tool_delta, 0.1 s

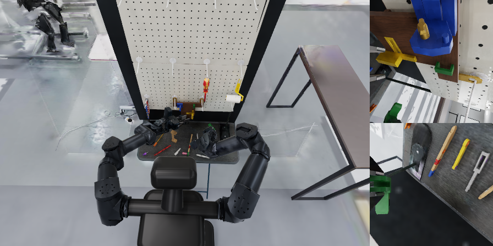R 187 1128 694, 29 67 68, -57 -45 69, 21. L 14 1109 772, 83 24 49, 54 -17 -82, 31. Camera 1369, 0 83 55, 100 -1 0

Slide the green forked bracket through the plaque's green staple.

R493523492491492484479 L500503501499500500499
